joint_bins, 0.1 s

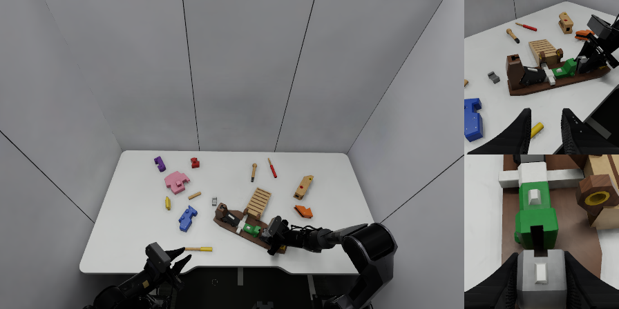R joints 25 103 -26 -49 -31 17, 256 -92 35, 35 61 -71, 86 -50 0, 30. L joints -32 9 -16 -13 37 16, 123 185 216, 65 -62 -44, -69 -72 1, 22. Camera -101 59 970, 63 -2 -77, 0 -100 2

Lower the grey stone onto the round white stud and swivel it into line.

129 128 129 132 128 126 0 128 128 128 128 128 128 53
